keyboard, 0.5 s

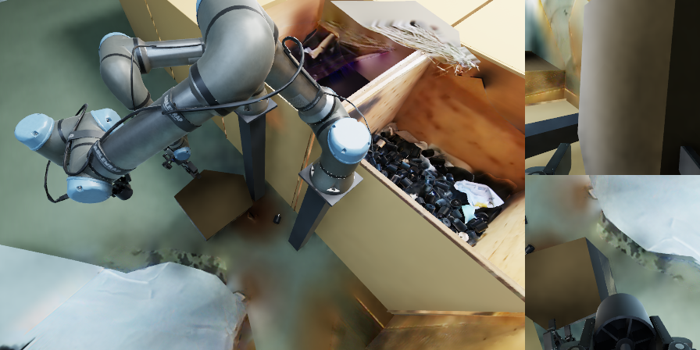R -464 712 347, 8 100 -1, -90 7 -44, 47. L -346 1138 626, 56 67 -49, -50 74 44, 88. Camera 1674, 0 87 49, 100 0 0

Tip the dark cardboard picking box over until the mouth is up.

R> x40 L> d15 r8 s18
